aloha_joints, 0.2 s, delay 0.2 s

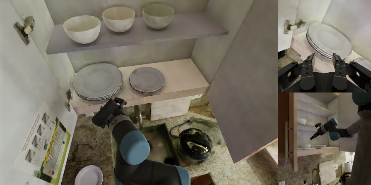R joints -207 -110 120 -159 -53 -48, 540 45 937, 88 24 -41, 41 -80 43, 38. Camera 147 5 1455, 63 -16 -76, -24 -97 0
[-3.608, -1.914, 2.094, -2.775, -0.919, -0.841, 0.45]

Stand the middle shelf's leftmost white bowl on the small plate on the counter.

[-3.456, -1.815, 1.779, -2.658, -1.234, -0.437, 0.45]
